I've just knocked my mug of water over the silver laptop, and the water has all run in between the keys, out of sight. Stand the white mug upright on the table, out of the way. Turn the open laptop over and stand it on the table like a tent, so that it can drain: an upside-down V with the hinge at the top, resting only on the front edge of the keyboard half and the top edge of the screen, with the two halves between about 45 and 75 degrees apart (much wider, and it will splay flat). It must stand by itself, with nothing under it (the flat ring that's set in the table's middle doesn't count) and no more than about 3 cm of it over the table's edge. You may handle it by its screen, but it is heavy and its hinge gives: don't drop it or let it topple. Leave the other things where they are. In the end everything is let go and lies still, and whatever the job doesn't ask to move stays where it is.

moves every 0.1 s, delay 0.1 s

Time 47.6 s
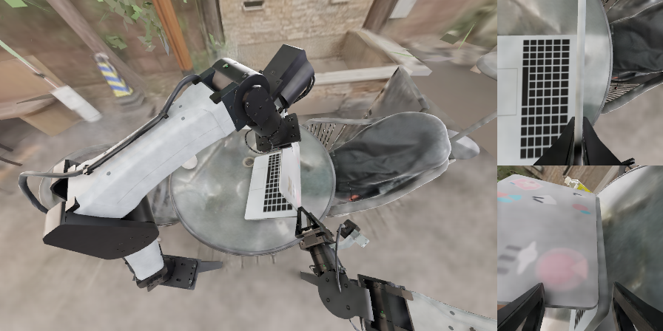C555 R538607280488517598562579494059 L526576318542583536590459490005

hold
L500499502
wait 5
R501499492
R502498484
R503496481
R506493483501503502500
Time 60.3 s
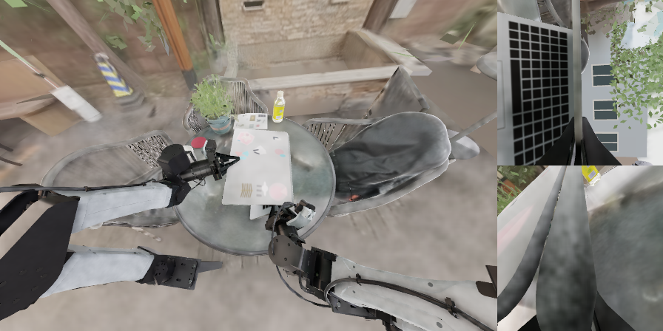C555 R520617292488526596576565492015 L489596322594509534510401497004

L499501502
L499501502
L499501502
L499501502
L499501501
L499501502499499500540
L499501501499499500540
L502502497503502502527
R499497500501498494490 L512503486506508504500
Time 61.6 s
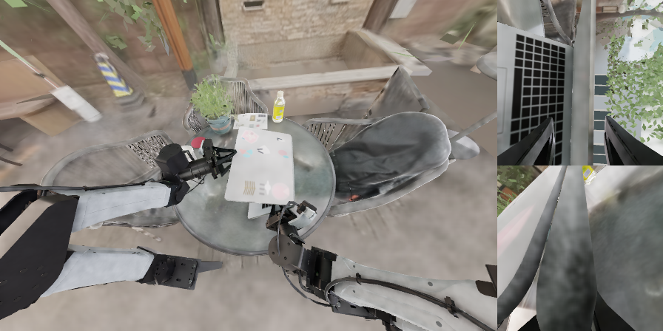C555 R520617293488526596570571489015 L487595324592508539508400503044

R498497500502497491490 L485502488504504503500
R498497500502497491490 L474500487503502502500
R498497500502497491490 L465498486
R498497500502497491490 L464491486501500502500
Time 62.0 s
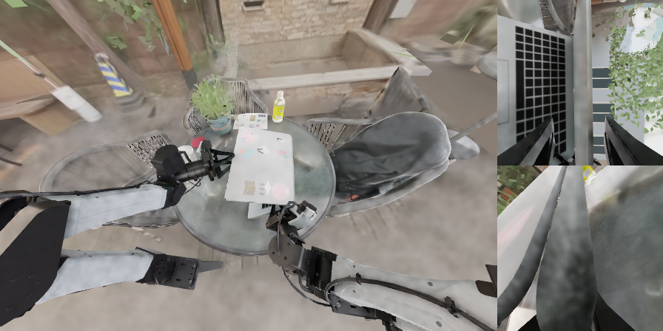C555 R520617293488526596570571489015 L483595322593509536509400500044

R498497500502497491490 L465485485500501504500
R498497500502497491490 L471476487498502505500
R498497500502497491490 L477471490497502506500
R498497500502497491490 L484473494496502506500
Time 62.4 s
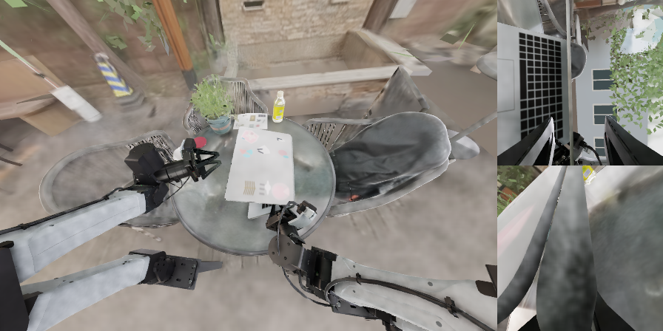C555 R520617293488526596570571489015 L473587319592510537511401498044

R494494501501497486490 L486473495495502507500
R490491501501497482490 L486474495492501507500
R489490501501497481490 L488477496493501506500
R483487501500497475490 L488476494494500506500
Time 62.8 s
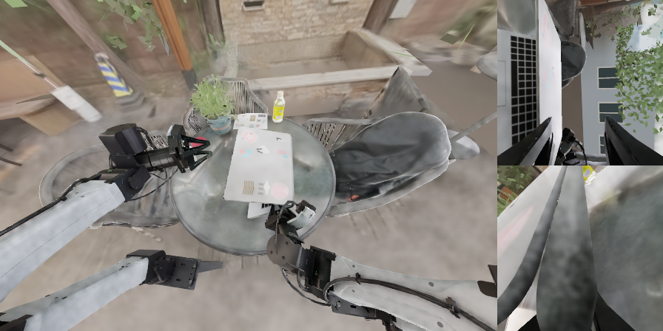C555 R519616293490527596572568488015 L469574319592516536518402498044

R478485501500496471490 L489476493494501506500
R473484501500496466490 L491483494495500505500
R471485501499496465490 L493493494496500503500
R469487500499496465490 L495506495495500502500
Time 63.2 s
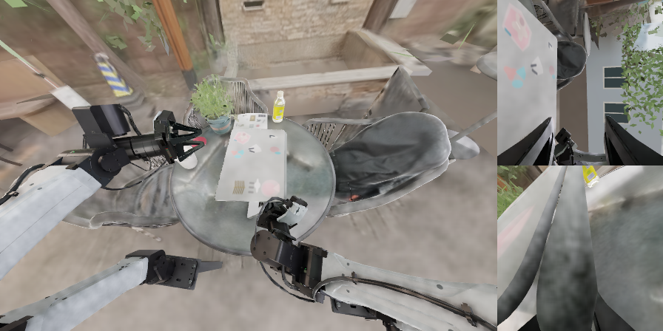C555 R514613294495530595583554487015 L467566319591520535522402500044

R469489500499495466490 L495506497496500501500
R469491500499495467490 L495503499
R468493500498495468490 L495501500
R467495500498496468490 L497499500
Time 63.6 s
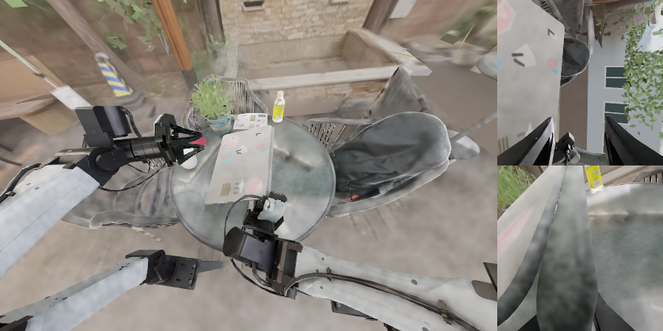C555 R506611295503532595595529487015 L467568318591523534523403504044

R467496500497496469490 L499498500
R468498500497496470490 L500498500
R469499499497496471490 L500498501
R470501499497497473490
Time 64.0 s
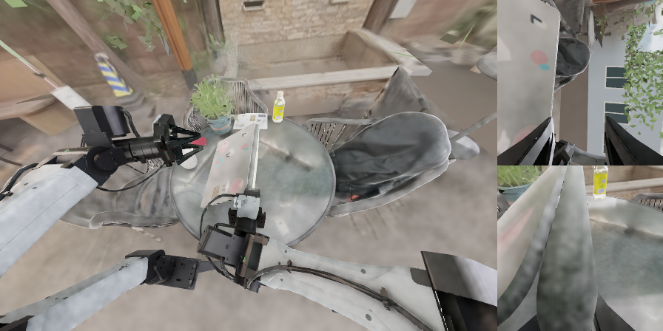C555 R497609296511532594599500488015 L466568317591523534523403504044

R472502499497497475490
R480502498498497482490
R483503498498498484490
R484503497498498486490
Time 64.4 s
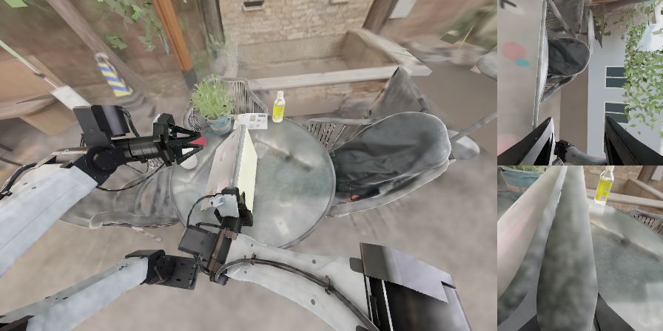C555 R489610296517531593597477490015 L466567317591523534523403503044

R484504497498498486490
R486504496499498488490
R488504497499498489490
R488504497499498490490
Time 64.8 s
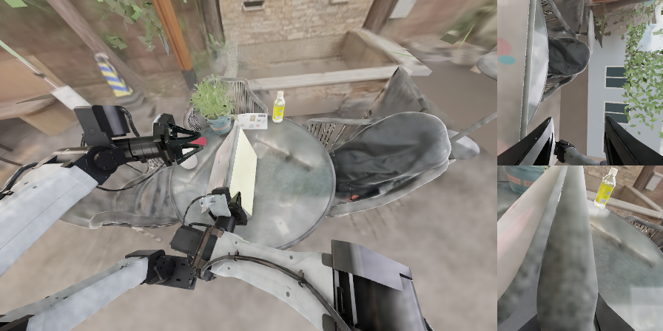C555 R485611297521530593593466490015 L466568317591523534523403504044

R490503496499498492490
R490503496499499492490
R489503497499499492490
R491503496499499493490
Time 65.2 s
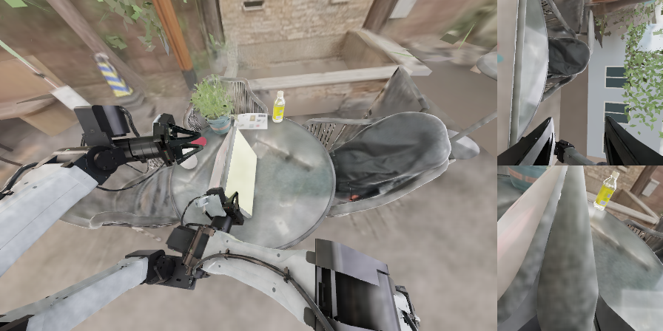C555 R483611297523529593590458491015 L466568317591523534523403504044

R494503496500499496490
R497501495
R497501495
R497501495
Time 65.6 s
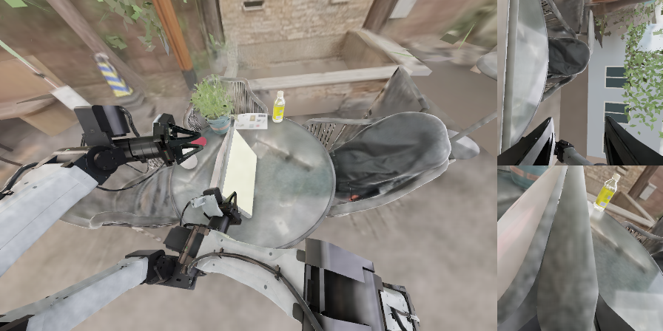C555 R482612297523529593589456491015 L466568317591523534523403504044

R497501496
R497501496
R497501496
R498501496
R498500496
R499499497
